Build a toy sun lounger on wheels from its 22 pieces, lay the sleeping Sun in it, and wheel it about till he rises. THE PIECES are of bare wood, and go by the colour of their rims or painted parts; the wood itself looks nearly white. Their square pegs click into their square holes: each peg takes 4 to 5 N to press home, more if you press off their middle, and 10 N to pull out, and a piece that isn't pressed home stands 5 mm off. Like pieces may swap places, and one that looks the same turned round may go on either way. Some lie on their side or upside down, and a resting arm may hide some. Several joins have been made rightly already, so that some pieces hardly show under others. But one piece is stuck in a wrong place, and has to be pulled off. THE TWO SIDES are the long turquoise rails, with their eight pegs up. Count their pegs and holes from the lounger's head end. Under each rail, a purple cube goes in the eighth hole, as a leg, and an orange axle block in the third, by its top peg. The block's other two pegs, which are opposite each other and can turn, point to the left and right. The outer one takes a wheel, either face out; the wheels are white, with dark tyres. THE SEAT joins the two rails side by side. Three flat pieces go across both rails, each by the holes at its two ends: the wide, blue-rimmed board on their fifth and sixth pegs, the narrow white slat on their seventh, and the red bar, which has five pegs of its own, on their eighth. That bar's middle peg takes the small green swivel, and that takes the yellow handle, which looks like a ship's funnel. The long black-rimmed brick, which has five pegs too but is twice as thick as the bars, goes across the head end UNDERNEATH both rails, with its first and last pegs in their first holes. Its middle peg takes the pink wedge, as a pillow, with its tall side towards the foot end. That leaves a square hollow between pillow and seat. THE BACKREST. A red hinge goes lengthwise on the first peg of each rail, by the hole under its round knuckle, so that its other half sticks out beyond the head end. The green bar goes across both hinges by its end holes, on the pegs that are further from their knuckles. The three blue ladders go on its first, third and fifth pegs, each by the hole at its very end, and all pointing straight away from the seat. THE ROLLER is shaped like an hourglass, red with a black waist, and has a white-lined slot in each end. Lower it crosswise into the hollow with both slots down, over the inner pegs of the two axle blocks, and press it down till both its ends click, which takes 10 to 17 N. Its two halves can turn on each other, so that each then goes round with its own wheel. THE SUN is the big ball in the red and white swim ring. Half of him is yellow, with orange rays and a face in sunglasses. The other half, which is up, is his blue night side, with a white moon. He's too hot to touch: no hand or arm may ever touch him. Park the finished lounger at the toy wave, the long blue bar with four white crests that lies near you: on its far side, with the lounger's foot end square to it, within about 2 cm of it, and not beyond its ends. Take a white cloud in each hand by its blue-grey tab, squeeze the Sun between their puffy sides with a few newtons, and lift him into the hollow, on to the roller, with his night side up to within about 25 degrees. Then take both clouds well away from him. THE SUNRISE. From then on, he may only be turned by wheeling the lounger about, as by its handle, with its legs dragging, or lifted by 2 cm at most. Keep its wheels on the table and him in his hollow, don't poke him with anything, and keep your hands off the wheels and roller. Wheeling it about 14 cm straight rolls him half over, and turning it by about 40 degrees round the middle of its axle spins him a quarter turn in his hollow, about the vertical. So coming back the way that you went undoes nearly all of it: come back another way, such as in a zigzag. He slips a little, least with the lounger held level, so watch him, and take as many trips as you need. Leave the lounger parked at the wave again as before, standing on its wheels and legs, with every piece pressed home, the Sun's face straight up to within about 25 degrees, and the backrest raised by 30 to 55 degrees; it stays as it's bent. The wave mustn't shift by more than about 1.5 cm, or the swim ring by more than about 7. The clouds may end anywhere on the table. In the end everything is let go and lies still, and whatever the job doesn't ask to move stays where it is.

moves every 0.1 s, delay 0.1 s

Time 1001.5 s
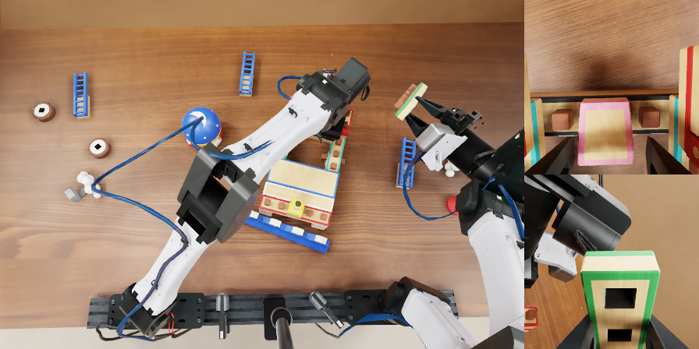C572 R564632330440512579541420543031 L533684344510595529596499471042

L497479498504498499500
L498481499504498499500
L499488499
L499498500
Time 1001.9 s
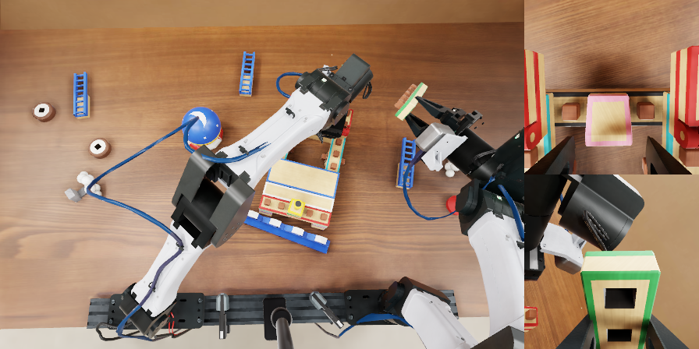C572 R564632330440512579541420543031 L532678344511594533596499473042

L499504499
L499505500
L500503500
L500504500
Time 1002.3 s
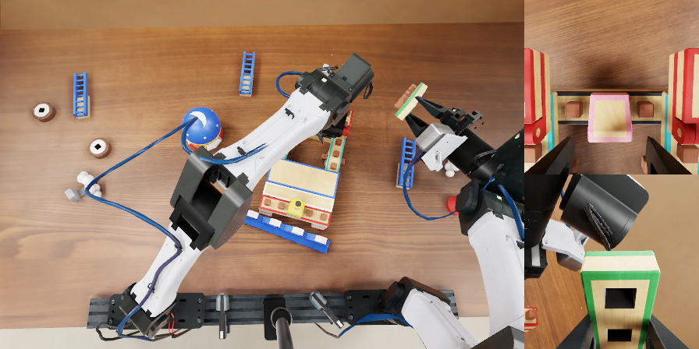C572 R564632330440512579541420543031 L532678344510594533596499473042

L500503500
L500503500
L500503500
L500503500
L500503500
L500506503
L499509507
L499511509499500501500
L500513510
L500514511
L499511510
L499510507
